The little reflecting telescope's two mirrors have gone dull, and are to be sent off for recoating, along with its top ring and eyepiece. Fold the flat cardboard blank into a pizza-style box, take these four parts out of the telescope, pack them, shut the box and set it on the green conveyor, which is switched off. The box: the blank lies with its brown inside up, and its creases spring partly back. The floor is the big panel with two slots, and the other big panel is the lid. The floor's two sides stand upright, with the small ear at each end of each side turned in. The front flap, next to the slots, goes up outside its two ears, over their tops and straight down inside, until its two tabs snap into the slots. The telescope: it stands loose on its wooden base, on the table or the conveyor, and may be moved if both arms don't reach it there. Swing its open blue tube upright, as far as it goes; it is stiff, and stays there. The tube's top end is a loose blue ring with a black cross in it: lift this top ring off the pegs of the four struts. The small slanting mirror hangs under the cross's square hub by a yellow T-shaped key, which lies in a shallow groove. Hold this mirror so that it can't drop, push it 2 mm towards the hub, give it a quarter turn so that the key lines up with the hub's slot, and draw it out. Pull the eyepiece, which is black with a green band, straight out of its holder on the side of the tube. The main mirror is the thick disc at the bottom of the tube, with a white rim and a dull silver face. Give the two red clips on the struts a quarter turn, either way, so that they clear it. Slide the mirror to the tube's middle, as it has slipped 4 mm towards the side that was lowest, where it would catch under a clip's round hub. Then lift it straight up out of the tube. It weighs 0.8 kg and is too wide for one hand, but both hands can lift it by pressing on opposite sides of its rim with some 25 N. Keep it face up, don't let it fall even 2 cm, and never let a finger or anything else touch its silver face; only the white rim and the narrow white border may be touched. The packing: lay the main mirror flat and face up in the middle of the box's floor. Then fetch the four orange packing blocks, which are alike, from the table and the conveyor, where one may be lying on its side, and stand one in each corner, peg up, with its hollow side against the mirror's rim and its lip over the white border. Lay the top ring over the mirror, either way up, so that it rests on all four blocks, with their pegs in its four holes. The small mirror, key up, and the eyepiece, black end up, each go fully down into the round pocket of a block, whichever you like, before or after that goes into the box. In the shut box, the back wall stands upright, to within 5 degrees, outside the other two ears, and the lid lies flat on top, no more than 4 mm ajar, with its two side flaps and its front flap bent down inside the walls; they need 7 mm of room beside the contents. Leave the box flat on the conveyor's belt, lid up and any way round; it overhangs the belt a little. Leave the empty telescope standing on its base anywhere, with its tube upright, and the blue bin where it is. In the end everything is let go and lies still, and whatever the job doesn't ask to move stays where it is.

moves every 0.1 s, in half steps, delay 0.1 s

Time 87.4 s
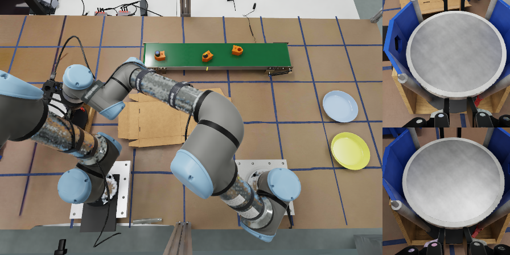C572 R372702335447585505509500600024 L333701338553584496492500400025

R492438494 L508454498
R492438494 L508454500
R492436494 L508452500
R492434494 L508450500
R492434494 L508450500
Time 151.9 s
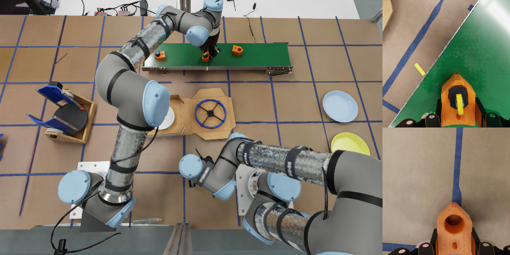C572 R500746273500600501512501401039 L521728423500600500438500579039

R500500500500500500461 L500500500500500500462
R500500500500500500461 L500500500498500500462
L500500500498500500462
hold
hold
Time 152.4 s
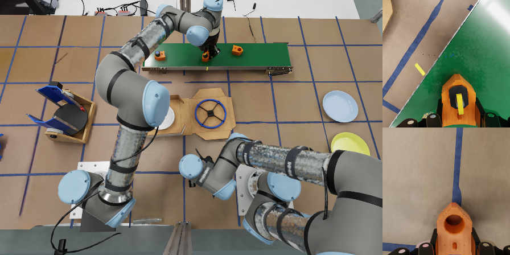C572 R500746273500600501512501401039 L521727423500600500439500579039

hold
hold
hold
hold
R500472500 L500482500
R500446500 L498464500
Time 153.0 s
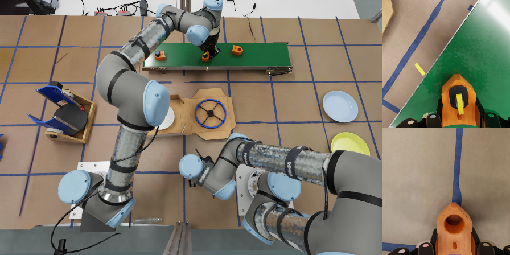C572 R500746273500600501512501401039 L521727423500600499439501579039

R500418500 L490454492502504500490
R500400500 L480448483502510500490
R496402512500506500490 L467454473502516500490
R491412524500510500490 L455468463502522500490
R483436548500520500490 L426478438500536500490
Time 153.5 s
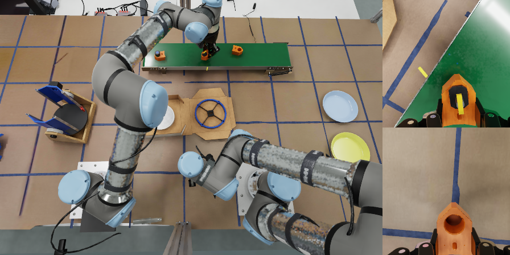C572 R499734274500600501511501401039 L519722420500600499442500582039

R474458565500528500490 L398486415500550500490
R459478609500546500490 L367490386500566500490
R444490645500560500490 L344494366502578500490
R431500680500574500490 L326498351502588500490
R422504702500584500490 L316502343502592500490
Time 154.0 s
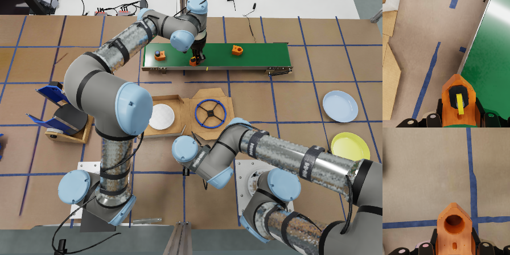C572 R492729292500600501485501401039 L498721403500600500475500597039

R418508716500588500490 L312512337500594500490
R416508722500590500490 L312522337500594500490
R427508698500580500490 L312534335500594500490
R437508670498570500490 L314542337500594498490
R457508617498548500490 L314546337500594498490
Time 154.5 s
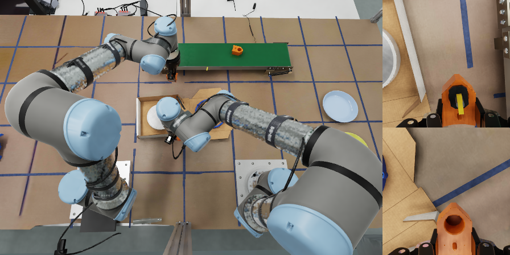C572 R481729322500600501445501416039 L469724379500600499524501597039

R474506573498530500490 L316548339500592498490
R485504540500516500490 L340544360502580500490
R493504520500508500490 L365538378502570500490
R496502508 L408526415502548500490
R498502504 L441516446502530500490
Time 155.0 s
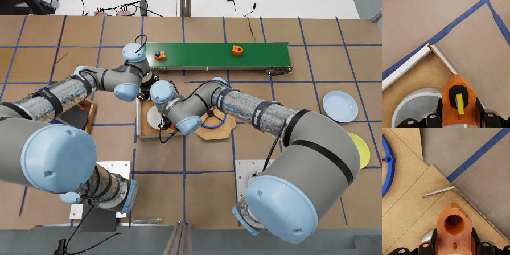C572 R478730329500600500437500422039 L448730361500600500558500582039

L469508471500516500490
L484504486500508500490
L492500492
L496500496
hold
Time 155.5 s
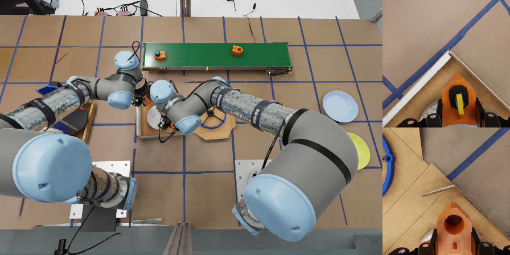C572 R478730329500600500437500423039 L444731357500600500564500577039

hold
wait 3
R502528500 L504526500
R502556504 L506552500
R500578504 L506574500
R502592504 L504588498
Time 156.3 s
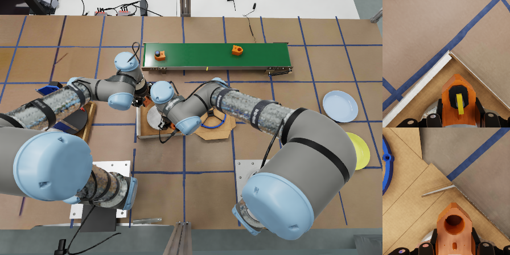C572 R478734329500600501437500422039 L444734357500600500564500577039

R500586504 L504582498
R500576504 L504574496
R496556506 L506552494
R494538508 L510534490
R494522508 L508520492
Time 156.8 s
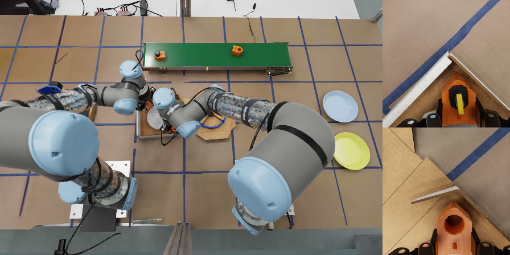C572 R478745330500600501437500422039 L445745357500600500564500577039

R496512506 L506512494
R496506506 L504506496
R498504504 L502506496
R498502502 L502504496
L502504496
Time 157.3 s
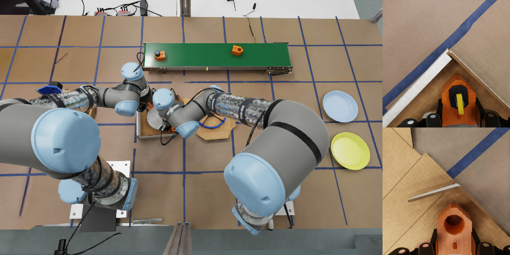C572 R477746331500600501437500422039 L445746357500600500563500577039

L502504496
L502504496
L502504496
L502504496
L502504496
L502504496
L502504496
L502504496
R500502502500500500514 L502504496498500500514
R500502502500500500513 L502504496498500500514
R500502502500500500513 L502504496498500500514
R500502502500500500513 L502504496498500500514
R500502500500500500509 L502504496500500500513
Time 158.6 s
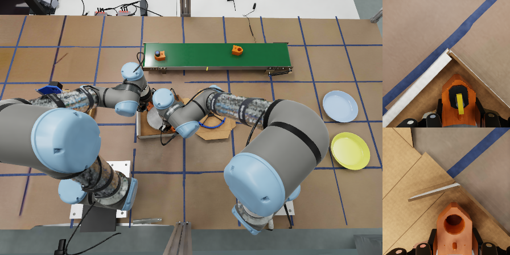C572 R477746331500600501437500422052 L445746356500600500563500577053

L502504498
hold
hold
hold
hold
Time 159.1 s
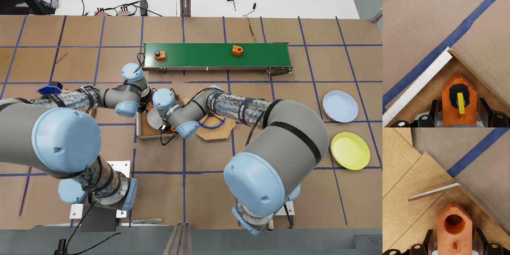C572 R477746331500600501437500422052 L446746356500600500563500577053

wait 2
R500474500 L500474500
R500448500 L500450500
R500416502 L500418500
R498392504 L500392502
R508394514 L502390514500496500500
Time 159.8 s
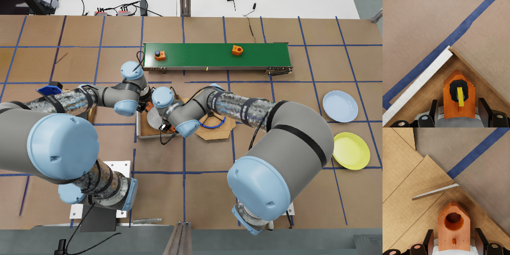C572 R477740330500600500437500422052 L446740356500600500563500577053

R515400522 L503394526500492500500
R533418543500496500500 L511406552500480500500
R548434563500492500500 L516416574500472500500
R575440598500488500500 L523414613500458500500
R599442627500484500500 L530410643500446500500
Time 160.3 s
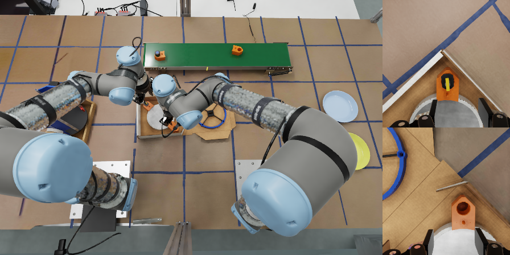C572 R482727336500600500438500421052 L447726363500600500556500583053

R618440651500482500500 L535412669500436500500
R630436666500480500500 L539416687500428500500
R637436674500478502500 L543432699500422500500
R641434678502478502500 L544446707500420500500
R643438680502478502500 L546464709500418500500
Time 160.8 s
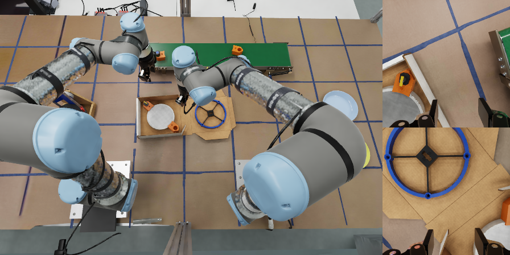C572 R500719360500600500447500415052 L453714390500600500524500597053

R645444680502478500500 L546480711500420500500
R647456682500478500500 L539490683500430498500
R647466684500478500500 L534496655500440498500
R649478684500478500500 L523498605500460498500
R649486686500478500500 L514498564500474500500
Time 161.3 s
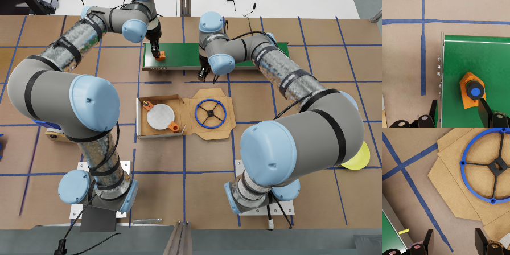C572 R524712390500600500458500409052 L459711419500600500485500599053

R649492686500478500500 L507498534500486500500
R651494686500478500500 L504498516500494500500
R649496684500478500500 L502498508
R647498684500478500500 L500500504
R628498660500480500500
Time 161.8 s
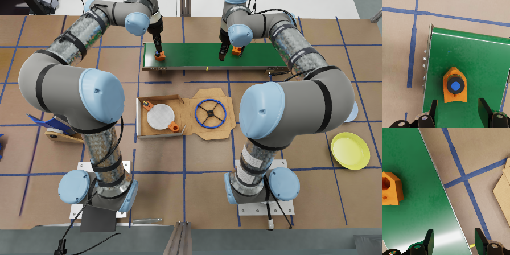C572 R544711416500600500467500406052 L460711422500600500481500598053

R610498637500482500500
R575500594500488500500
R548500559500492500500
R525500531
R512498516
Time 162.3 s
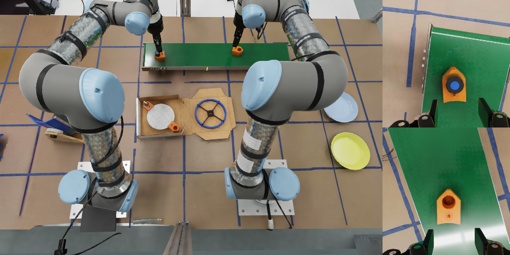C572 R557711432500600500474500403052 L460711422500600500481500598053

R506498508
R502498504
hold
hold
hold
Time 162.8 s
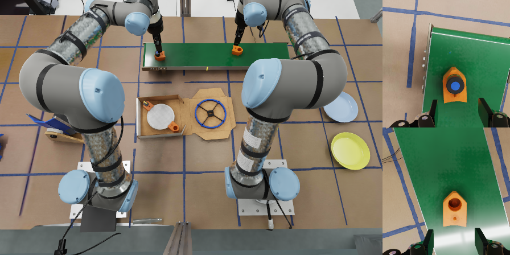C572 R558711433500600500474500403052 L459712422500600500481500598053

hold
R504522496500502500500 L504520500500498500500
R508544494500504500500 L506542500500494500500
R508566494 L506566500
R508582494 L506584500
R506586496 L506588500
R504586496 L504588500
R502566498 L504568498
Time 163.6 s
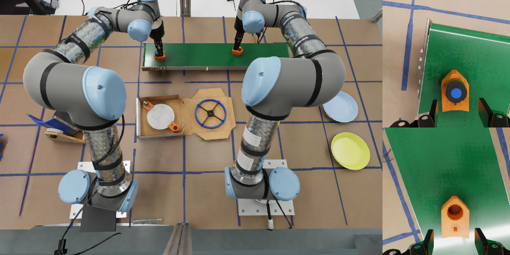C572 R559721432500600500473500404052 L460722422500600500479500598053

R502546498 L502548498
R500526498 L502528498
R500514498 L502516498
R500508498 L502510498
R500504498 L502506498
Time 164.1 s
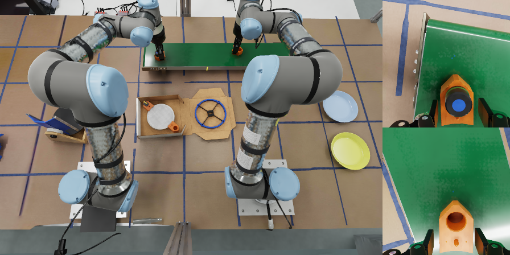C572 R559727432500600500473500404052 L460727422500600500479500598053

L502504498
hold
hold
hold
hold
R500500500500502500460 L500498500500500500460
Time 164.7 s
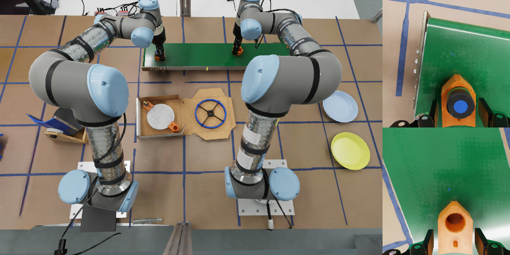C572 R559727432500600500473500404052 L460728422500600500479500598053

R500500500500502500460 L500498500500500500460
R500500500500502500460 L500498502500500500460
hold
R500500500500500500461 L500498502500500500460
R500500500500500500461 L500498502500500500462
